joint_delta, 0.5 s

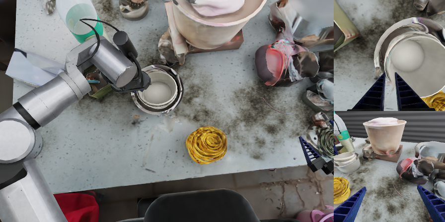R joints 75 -51 -51 -124 12 -41 -9, 239 -428 243, 90 34 -29, 36 -93 0, 103. L joints -102 48 -90 -77 107 69 40, 454 83 121, 8 -14 -99, 0 -99 14, 21. Camera 193 10 914, 22 -2 -98, -10 -99 0

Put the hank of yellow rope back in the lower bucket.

L453528521495532561504541
